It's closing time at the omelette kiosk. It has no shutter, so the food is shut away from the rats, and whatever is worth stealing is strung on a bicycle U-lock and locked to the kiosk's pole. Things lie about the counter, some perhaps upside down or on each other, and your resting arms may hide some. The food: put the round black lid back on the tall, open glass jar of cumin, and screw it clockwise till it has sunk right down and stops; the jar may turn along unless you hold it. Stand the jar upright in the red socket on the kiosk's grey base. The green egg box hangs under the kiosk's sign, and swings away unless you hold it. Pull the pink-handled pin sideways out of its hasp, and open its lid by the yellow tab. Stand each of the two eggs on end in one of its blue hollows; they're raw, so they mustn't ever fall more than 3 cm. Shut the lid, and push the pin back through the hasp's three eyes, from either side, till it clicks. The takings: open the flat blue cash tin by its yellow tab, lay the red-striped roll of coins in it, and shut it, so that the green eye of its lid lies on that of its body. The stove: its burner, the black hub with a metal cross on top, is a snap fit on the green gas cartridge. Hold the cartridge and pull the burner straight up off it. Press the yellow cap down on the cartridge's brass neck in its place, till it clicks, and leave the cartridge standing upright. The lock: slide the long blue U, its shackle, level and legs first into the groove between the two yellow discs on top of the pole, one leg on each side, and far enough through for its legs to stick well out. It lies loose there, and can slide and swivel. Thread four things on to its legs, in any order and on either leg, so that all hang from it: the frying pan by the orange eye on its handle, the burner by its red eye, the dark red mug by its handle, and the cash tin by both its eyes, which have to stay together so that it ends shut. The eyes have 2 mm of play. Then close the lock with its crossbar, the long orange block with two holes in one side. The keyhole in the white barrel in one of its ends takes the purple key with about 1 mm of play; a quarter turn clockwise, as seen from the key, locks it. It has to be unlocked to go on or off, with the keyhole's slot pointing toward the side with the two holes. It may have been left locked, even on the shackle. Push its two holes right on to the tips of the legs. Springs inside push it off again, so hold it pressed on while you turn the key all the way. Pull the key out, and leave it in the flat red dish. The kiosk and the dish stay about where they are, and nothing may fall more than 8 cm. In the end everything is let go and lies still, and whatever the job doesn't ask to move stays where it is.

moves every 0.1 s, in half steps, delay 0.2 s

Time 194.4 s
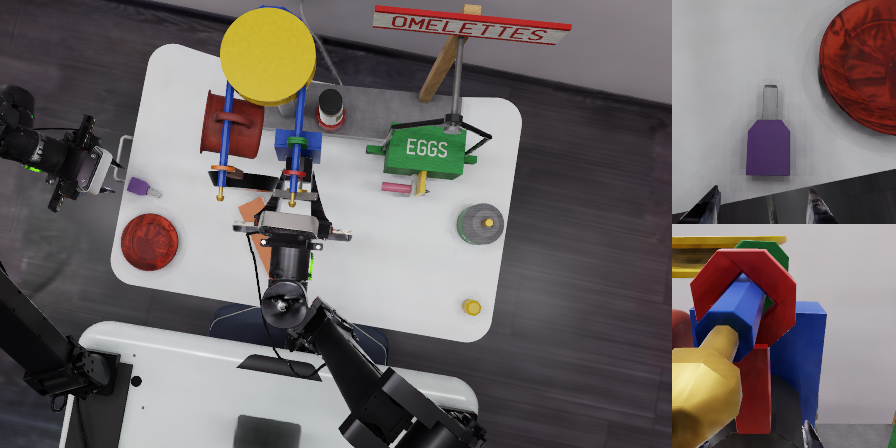C587 R483694278509500600600502491039 L397740283560577477464500407043

R504488500505504505500
R504486500505504507500
R504488500505502505500
R502492500
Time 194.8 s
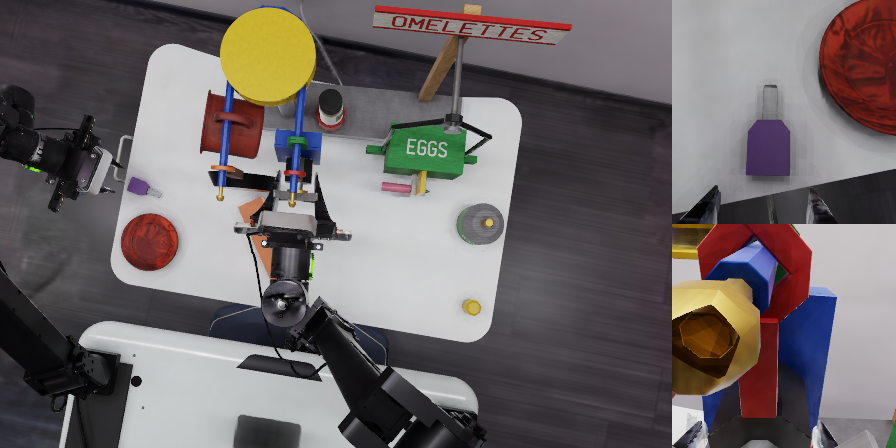C587 R483695278508502600600500492050 L397740283560577477464500407043

R501494490
R500498480
R499500456
R499498440498500500500
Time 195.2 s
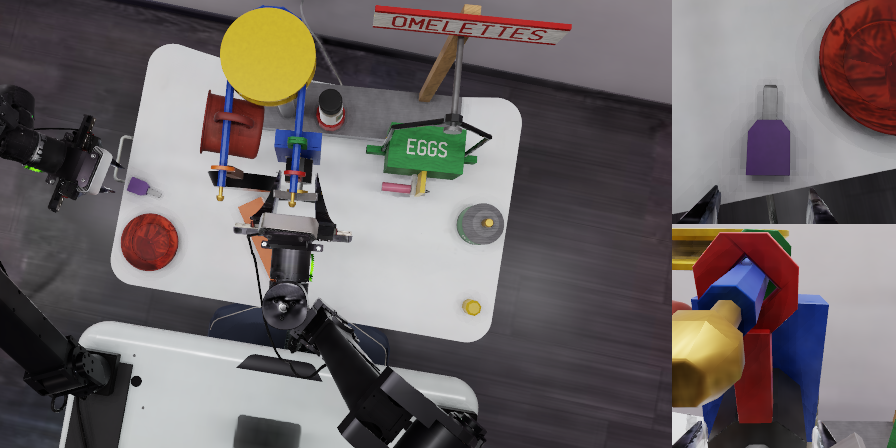C587 R483695277509501600600501491050 L397740283560577477464500407043

R518506431489500495492
R540520431480500488492
R569540434467500480495
R583554434457498475500
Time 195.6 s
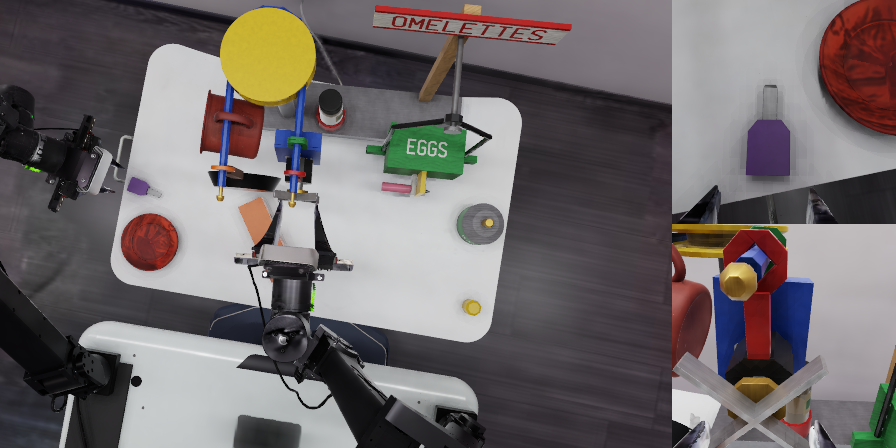C587 R486695264508506600600497492043 L397740283560577477464500407043

R591562433450502472500
R595570430448504468500
R600572430446508466500
R604570429444512466500
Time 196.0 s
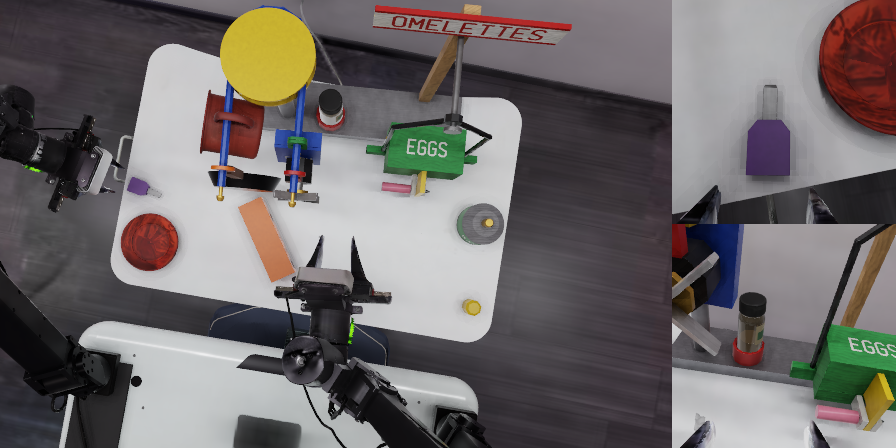C587 R502703251511531594598480495043 L397740283560577477464500407043

R609570433434518473500
R612566439427524478500
R614564442420528491500
R614562444416530502500
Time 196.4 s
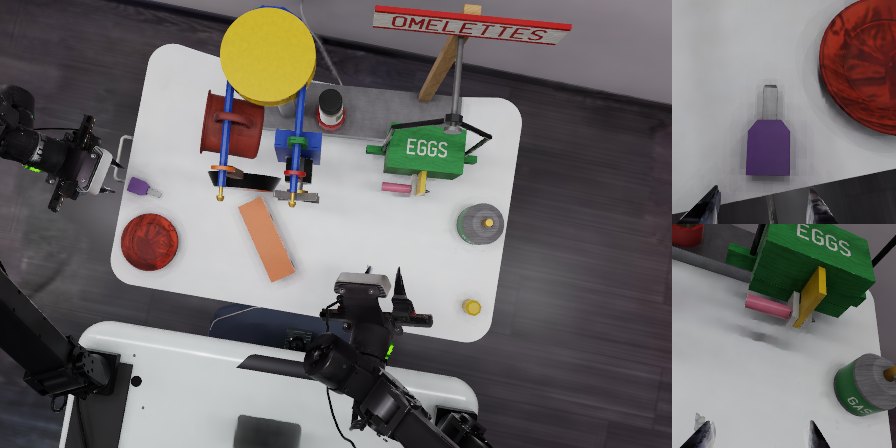C587 R524715239530567568593462496043 L397740283560577477464500407043

R610560445420530520500
R604558443425528533500
R594556443439526545500
R586552448450526554500
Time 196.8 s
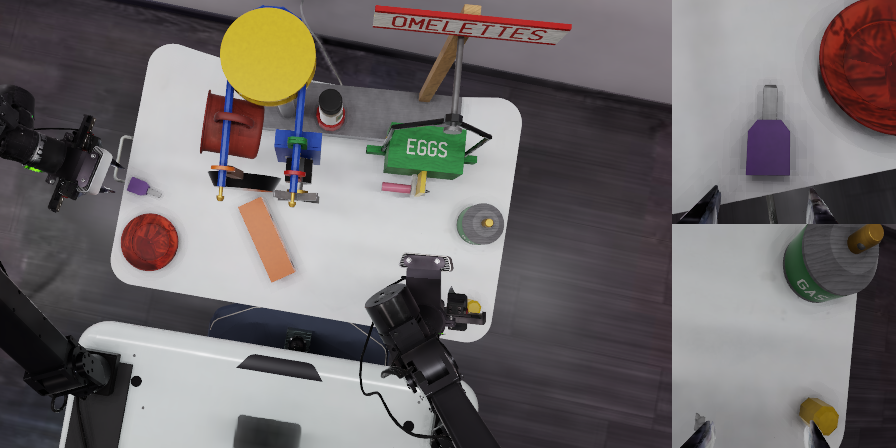C587 R544725231530592526595471490043 L397740283560577477464500407043

R560538461467518546500
R535524472480508537500
R508510483490500521500
R497504488493498511500
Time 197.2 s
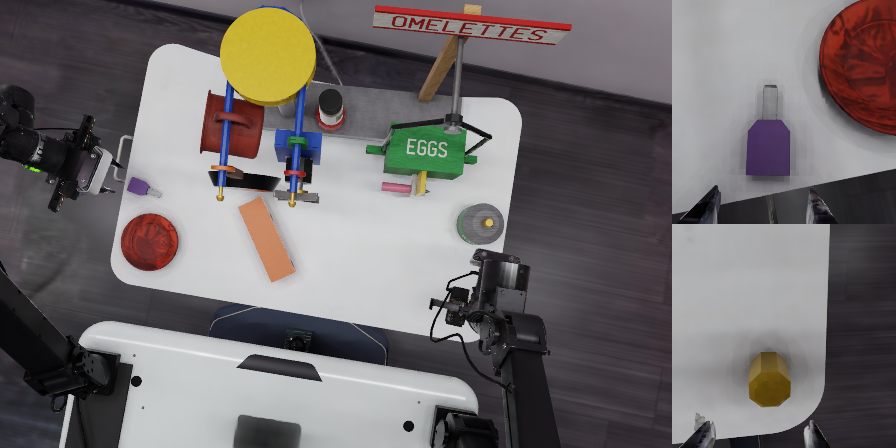C587 R559732225504600502597496476043 L397740283560577477464500407043

R491502491495498507500
R493502491495500505500
R495500491
R495500489
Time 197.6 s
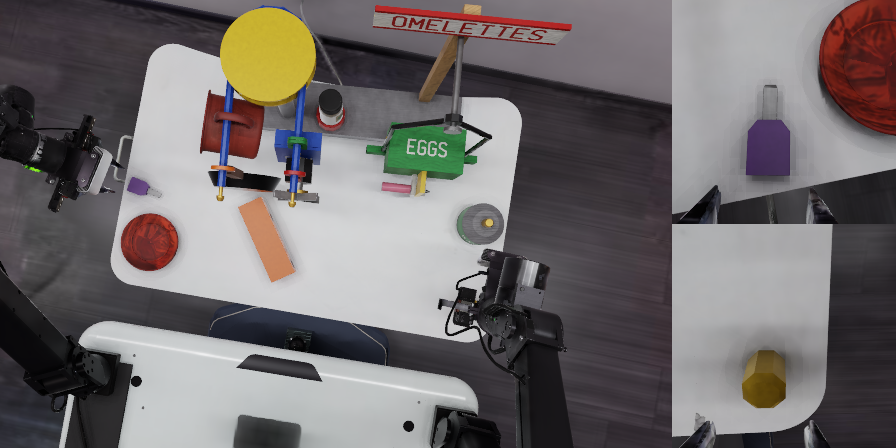C587 R559733225502600501597498477043 L397740283560577477464500407043

R495500493
R497502494
hold
hold
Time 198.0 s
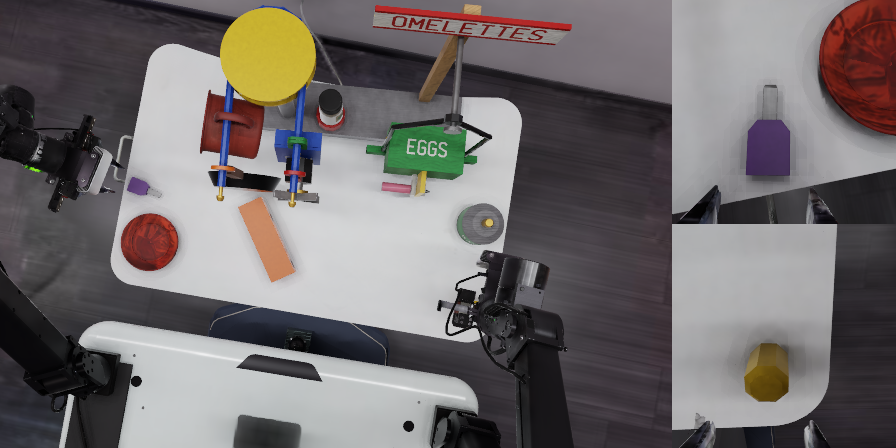C587 R558733224501600499597499477043 L397740283560577477464500407043

hold
R500508498
R500514498
R500528502
R503540506
R503546508
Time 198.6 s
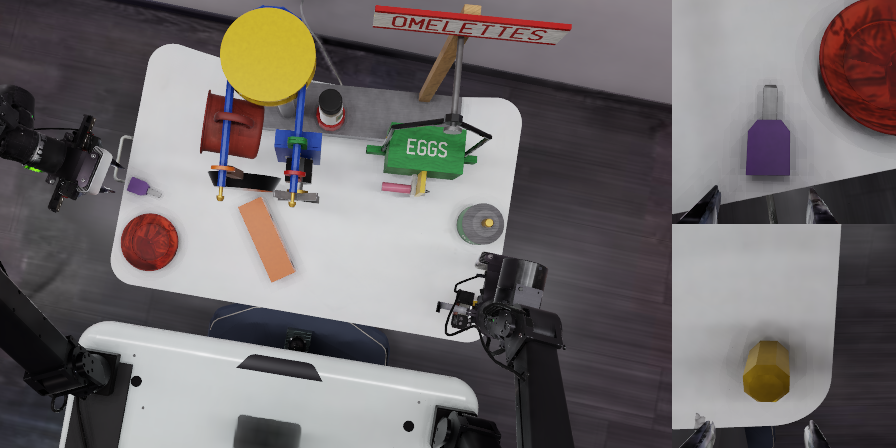C587 R558737223500600498597499477043 L397740283560577477464500407043

R503546510
R503534510
R503522510
R503510508
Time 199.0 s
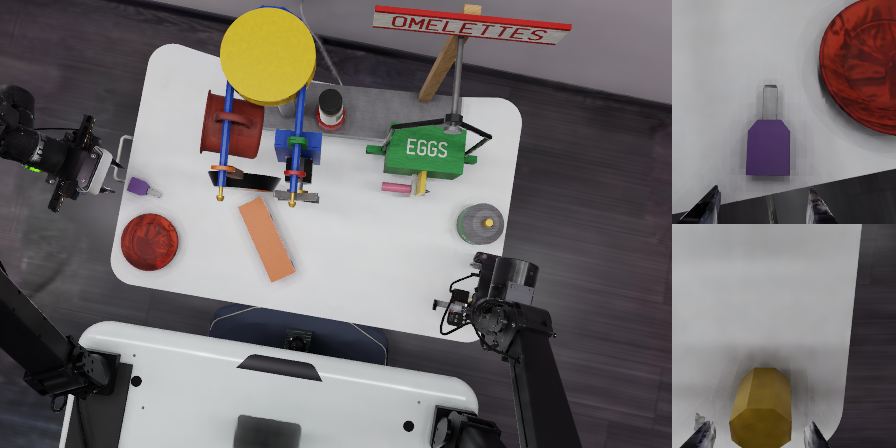C587 R558744223500600498597499477043 L397740283560577477464500407043

R502504504
R500500504502500500460
R500500502502500500460
R500500502502500500474
